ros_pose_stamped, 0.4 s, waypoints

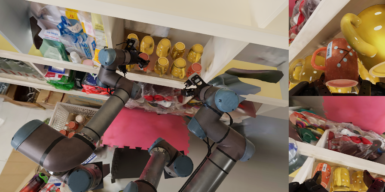R 371 -338 160, 50 -4 -87, -1 100 -5, 88. L 627 -128 84, 36 -67 -65, 88 47 0, 64. Camera 86 4 920, 34 -11 -94, -13 -99 7
right_pose: {position: {x: 0.3707, y: -0.3379, z: 0.1601}, orientation: {x: -0.010, y: 0.966, z: -0.022, w: 0.259}}
right_gripper: {position: 0.0876}
left_pose: {position: {x: 0.6269, y: -0.1277, z: 0.0840}, orientation: {x: 0.466, y: 0.778, z: -0.215, w: 0.362}}
left_gripper: {position: 0.0641}

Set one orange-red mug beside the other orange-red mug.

left_pose: {position: {x: 0.6263, y: -0.1286, z: 0.0911}, orientation: {x: 0.465, y: 0.778, z: -0.215, w: 0.363}}
left_gripper: {position: 0.0237}
